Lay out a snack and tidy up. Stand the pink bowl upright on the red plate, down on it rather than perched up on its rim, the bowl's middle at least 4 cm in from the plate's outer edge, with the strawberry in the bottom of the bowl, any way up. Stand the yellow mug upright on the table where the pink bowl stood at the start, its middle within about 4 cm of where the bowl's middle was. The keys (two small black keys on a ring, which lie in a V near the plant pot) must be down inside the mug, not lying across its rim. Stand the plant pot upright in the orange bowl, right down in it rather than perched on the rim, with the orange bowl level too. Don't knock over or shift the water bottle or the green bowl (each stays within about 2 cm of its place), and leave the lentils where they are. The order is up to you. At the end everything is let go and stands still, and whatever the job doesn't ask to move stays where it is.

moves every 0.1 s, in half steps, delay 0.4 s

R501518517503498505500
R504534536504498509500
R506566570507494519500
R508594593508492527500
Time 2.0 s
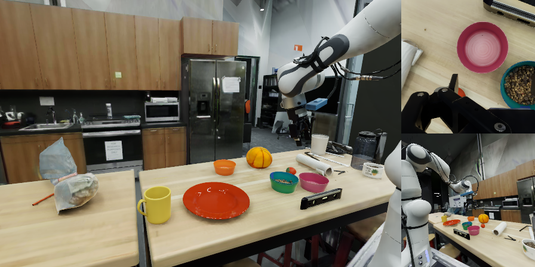C514 R612564459528595487428513432088e628459361

R511612612510492531500
R512618620511492532500
R511606614509492529500
R509592608509492524500
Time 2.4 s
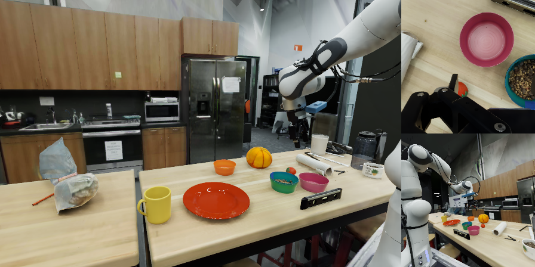C514 R613570466522597491429510431088e626460366

R505566590508494518500
R502548574507494514500
R500524551504496509500
R497508537504496505500
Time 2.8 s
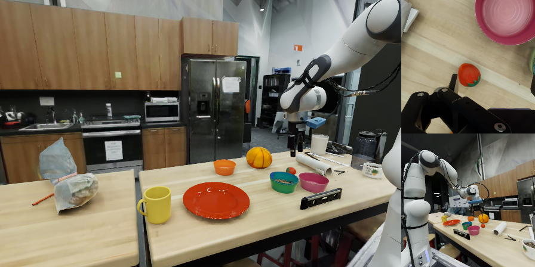C514 R615587480506600496430502429088e622463378

R496498524
R495496518
R496496515
R496496515
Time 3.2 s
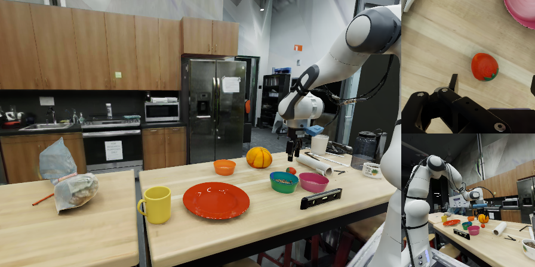C514 R616593487501600498431499427088e620466387

R497498512
R498500510
R500502504
hold
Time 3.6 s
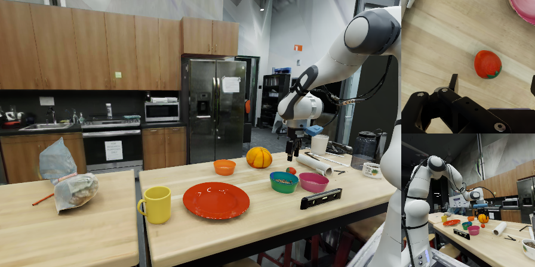C514 R615593488501600499432500427088e619467387

hold
hold
hold
hold
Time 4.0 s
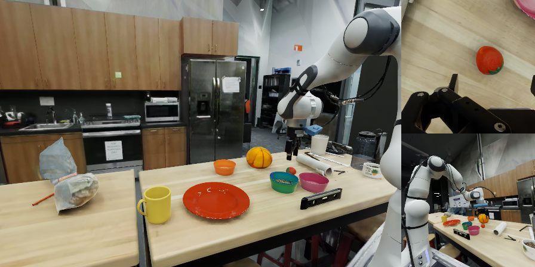C514 R615592489500600500432500427088e619467388

R500526500498500501477
R502554499498500501477
R502576499500500500480
R503588496499500498490
R503576492
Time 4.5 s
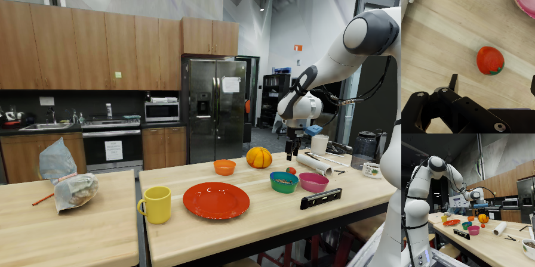C514 R615593489500600500432500427085e619468389

R502558490
R502538490
R500526491
R500514491501500502460
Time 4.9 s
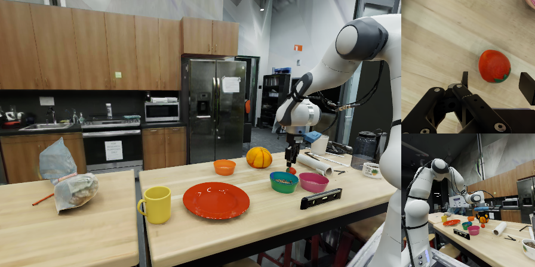C514 R615604490500600499432500427065e617470394

R500508491501500502460
R500504491501500502460
R502500490500500500460
R502502490500500500460
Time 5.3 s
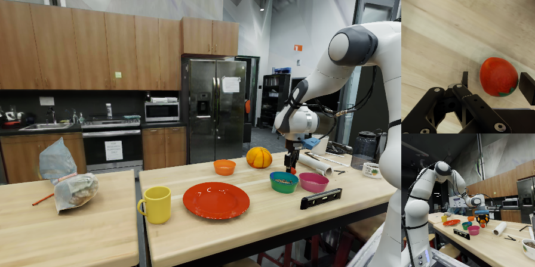C514 R615609490501600499432500427064e616473397

R501502488500500500460
R501478488500500500460
R501456488500500500460
R506416471
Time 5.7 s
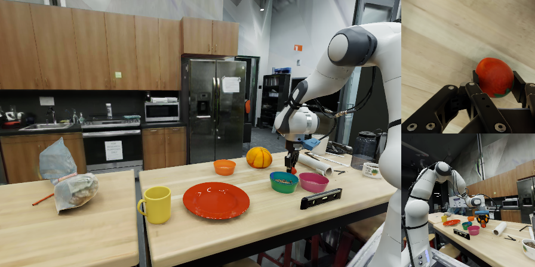C514 R615609490500600499432499427042e616473398

R512378455
R523372412
R533378376
R538414345
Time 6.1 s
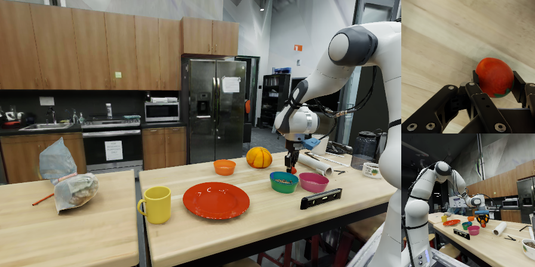C514 R615607490500600500432500427042e617471394

R538446327
R534474338
R530488353
R524498391
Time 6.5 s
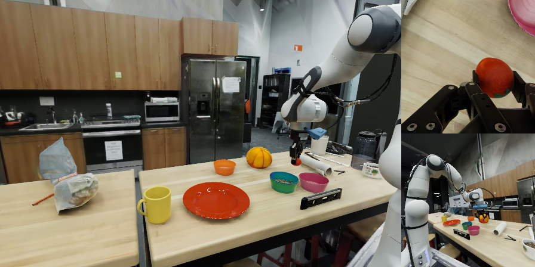C514 R618593483500600501433500426042e622465383

R518504425
R511502457
R509498476
R507494490
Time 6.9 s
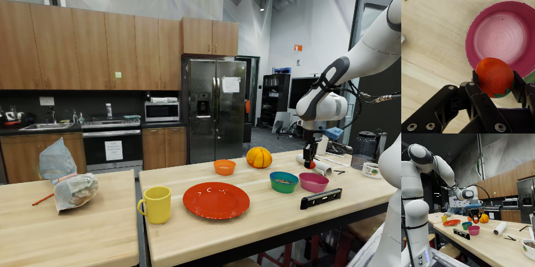C514 R623590460499600498433498426042e629460365

R506492495
R507492497
R507492497
R505492497
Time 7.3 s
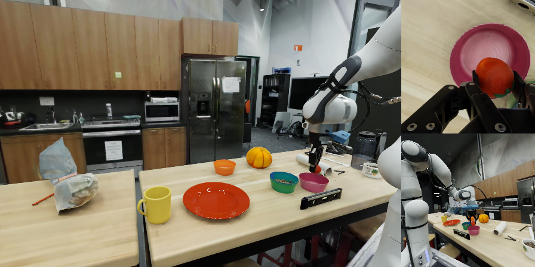C514 R624592455499600498433498426042e631459360

R503494496
R499496498
hold
hold
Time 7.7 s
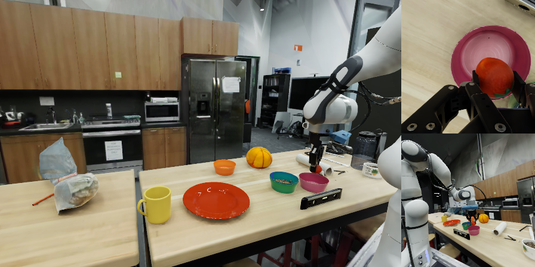C514 R625591455500600499432499427042e632459359

hold
hold
hold
hold
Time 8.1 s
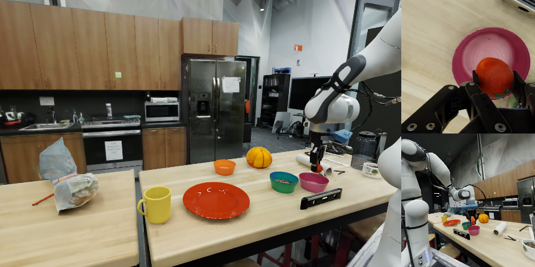C514 R625590455500600500432500427042e632459358

hold
R502524504
R503548505
R503574505
R501594506
R500588504
R499576507
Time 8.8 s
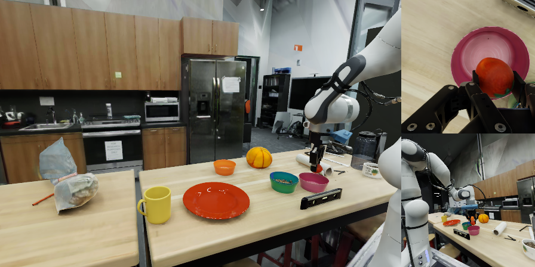C514 R625592455500600500432500427042e632459360

R501556506
R501540506
R501530506
R499526507
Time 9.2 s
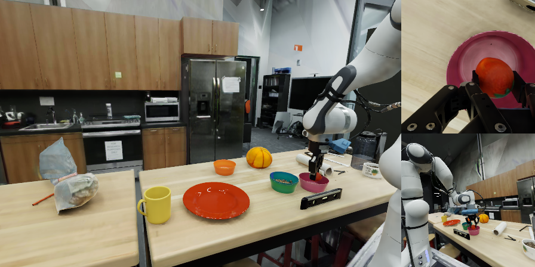C514 R625603454501600499431500427042e629460367

R499520507
R498516505
R500512504501498502514
R500508504501498502511
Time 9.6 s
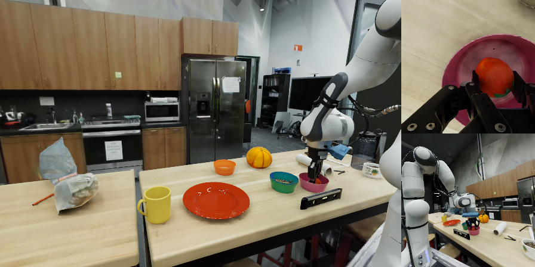C514 R625608454501600499431500427042e627461373

R500508504501498502511
R500508504501498502505
R500482504
R499456503
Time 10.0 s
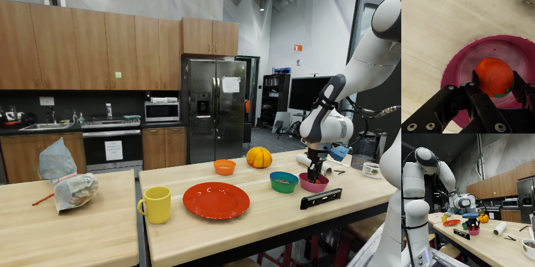C514 R625609454501600499431500427047e626462374

R498408501505500496500
R496364497507500492500
R475356465514502487488
R452362434518504483488
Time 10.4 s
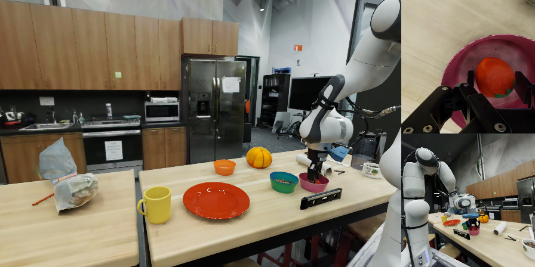C514 R625609455501600500432500427052e627461372

R445422415520504482484
R450480407519504480493
R477520427515504484492
R498536454512504488500
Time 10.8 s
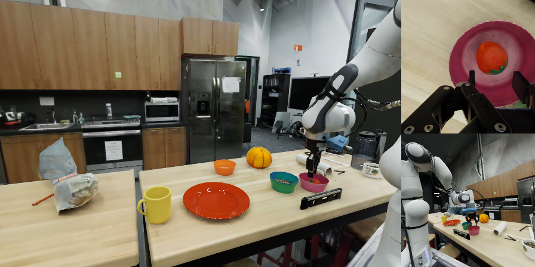C514 R621593455505600505433507426040e631460360

R511526481507506492500
R515512495506506493500
R514502502504504494500
R511498506504504494500
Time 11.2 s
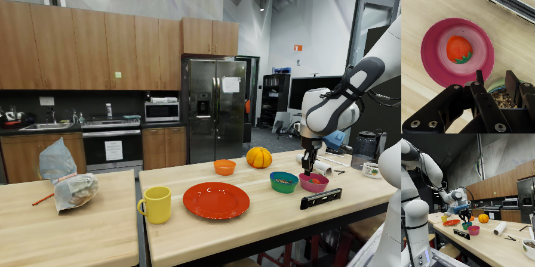C514 R612592444511599512434517427032e633459346

R511498504504502494500
R511498504505502496500
R510498502
R507500501
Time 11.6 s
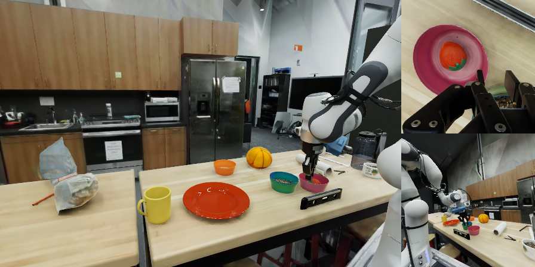C514 R613594443512598513434518427032e632459346

R504500500
hold
hold
hold
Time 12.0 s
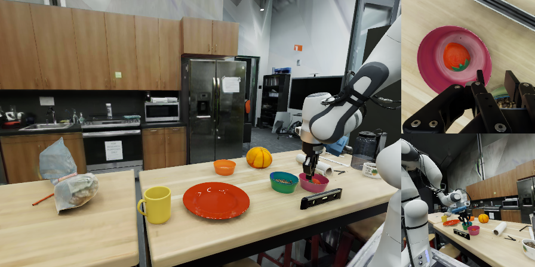C514 R614594443514598515433520428032e631459346

R503522505
R505544511
R508562512
R510572511
R507566510
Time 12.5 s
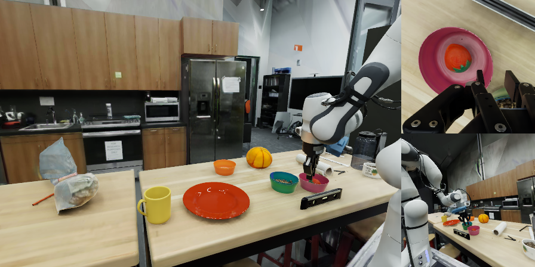C514 R614594444514598515433521428032e631459348

R506554508
R502534510497502499468
R501516513497502499468
R501506515499502498471
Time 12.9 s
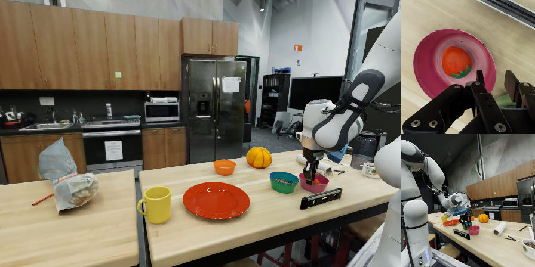C514 R616602444514598516433521428032e628459355

R501500517499500498480
R501500515499500498491
R504504509497500499495
R503472507499500498495
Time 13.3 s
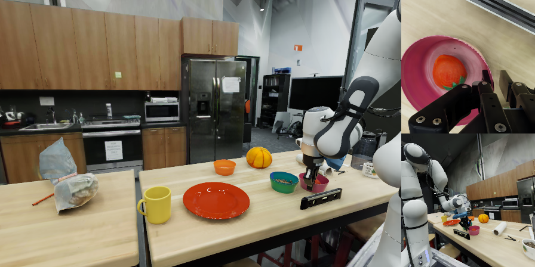C514 R616606444514598515433520429009e627459361

R503442505499500498495
R504388503
R499340498
R474320486
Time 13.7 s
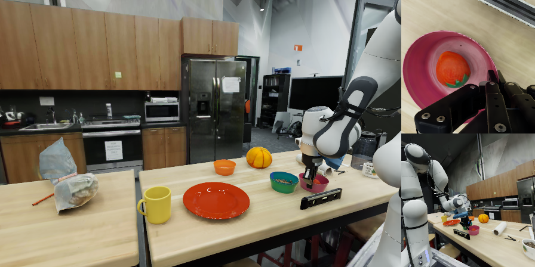C514 R616606445514598515433521429005e627459359

R450318473
R398382453500496504495
R359444440498496505495
R332498433495496504495
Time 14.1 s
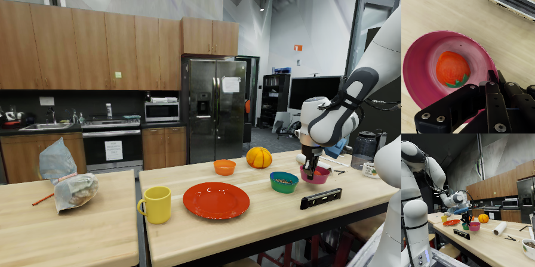C514 R617591448517598514432522430005e630459349

R323528433495498503495
R323536437494500501495
R320538445494502501495
R316536452495502503495
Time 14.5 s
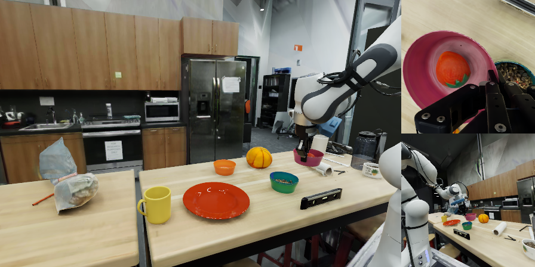C514 R600576443515597517433523429005e634461336

R313538455493502503495
R311538456493502503495
R311540456493502503495
R310540457493502503495
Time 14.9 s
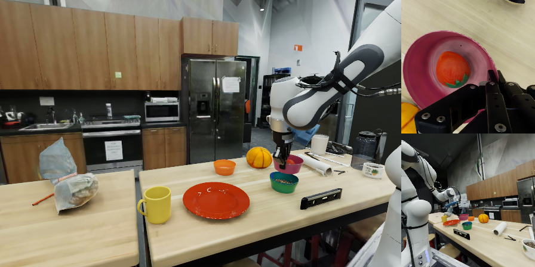C514 R574581434516597518434524429005e628460343

R312540458494502501495
R313540460
R318540460
R333536464496502495495
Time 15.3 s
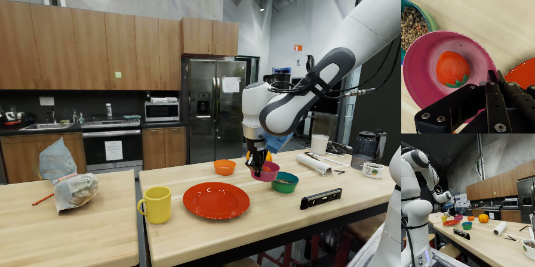C514 R547586426514598516434522428005e617460355

R349532469496502495495
R384524479497502495495
R414518487499502494495
R451508494499502494495
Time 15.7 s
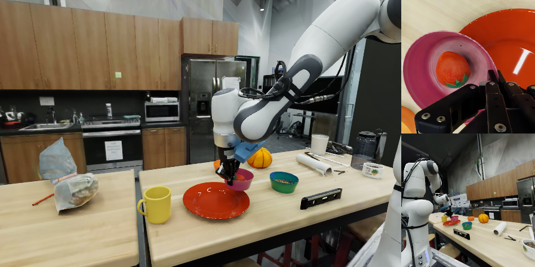C514 R521592419512598516433520428005e605464368

R475500498499500494495
R492494502501500493495
R500490500502500495495
R504490498
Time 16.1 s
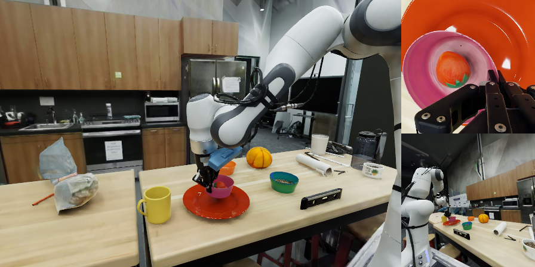C514 R505596416512598514432519429005e595469377

R505490496
R505492496
R504492498
R503494501
